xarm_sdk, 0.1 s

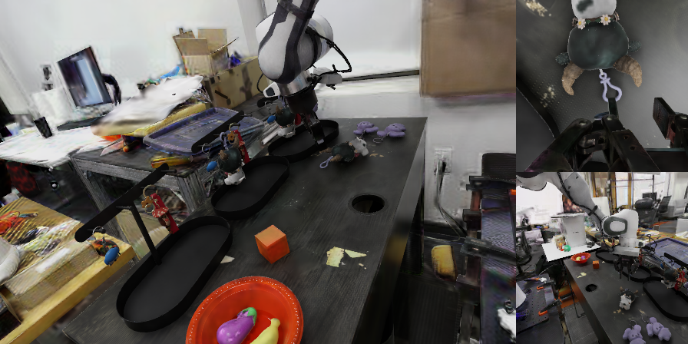R 561 -184 85, -20 -11 -97, -57 82 2, 40. Camera 243 539 449, 54 -70 -46, -84 -50 -22
arm.set_servo_cartesian([561.5, -183.5, 84.8, 178.7, -13.1, -144.6])
arm.set_gripper_position(386)

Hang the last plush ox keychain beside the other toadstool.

arm.set_servo_cartesian([579.4, -187.0, 81.0, 180.1, -13.2, -143.0])
